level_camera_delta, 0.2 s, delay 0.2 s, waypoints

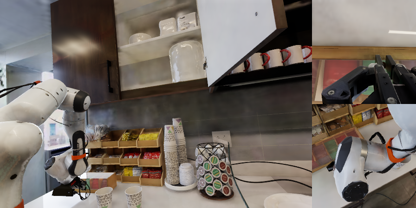R -532 431 1072, 18 71 68, -97 0 25, 12. Camera 469, 1 -8 100, 100 10 0

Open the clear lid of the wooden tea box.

R500440480500499500488
